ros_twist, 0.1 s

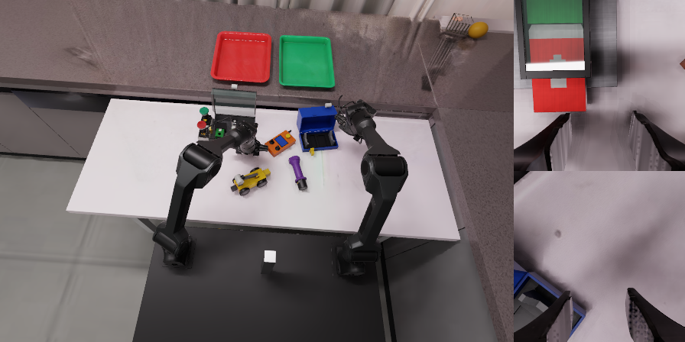R 470 -329 105, 31 -28 -91, -67 -74 -1, 40. L 405 81 21, 24 -1 -97, -6 -100 0, 44. Camera -179 37 995, 46 0 -89, 5 -100 2

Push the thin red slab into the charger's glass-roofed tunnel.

right_twist: {linear: {x: 0.000, y: 0.000, z: 0.000}, angular: {x: 0.00, y: 0.00, z: 0.00}}
right_gripper: {position: 0.040}
left_twist: {linear: {x: 0.040, y: -0.004, z: 0.001}, angular: {x: 0.00, y: 0.00, z: 0.00}}
left_gripper: {position: 0.044}
